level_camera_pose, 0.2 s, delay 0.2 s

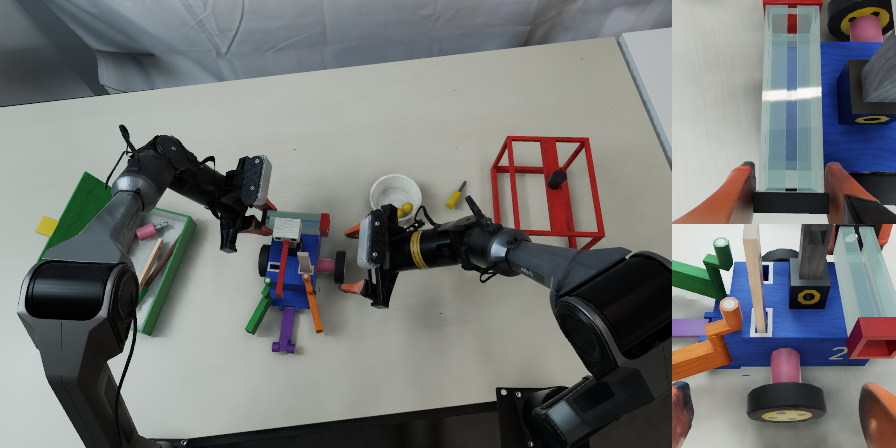R -6 777 263, -78 62 10, 12 0 99, 79. L -148 793 343, 56 82 -6, -10 0 -99, 31. Camera 867, -3 92 39, 100 4 0
R498694316422562510512500599079 L463698336556582494490500401031

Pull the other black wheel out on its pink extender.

R505701316425566508511500599080 L463698336556582494489500401000
